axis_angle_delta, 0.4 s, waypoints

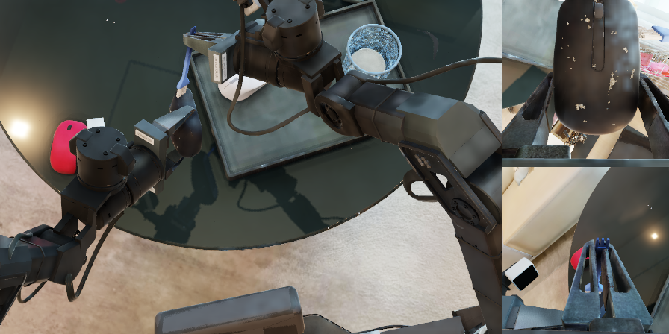R 470 1 283, 55 75 -35, 50 -64 -58, 6. L 371 39 201, 55 -67 -51, 50 -23 84, 62. Camera 100 -3 1081, 22 -4 -97, -20 -98 0

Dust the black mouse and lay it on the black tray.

right position: 2.2 -0.2 -1.4; rotation: -0.81 0.58 -0.05 0.9; gripper: 0.0
left position: 0.0 -0.2 0.2; rotation: -0.82 0.33 -0.47 0.5; gripper: 2.1
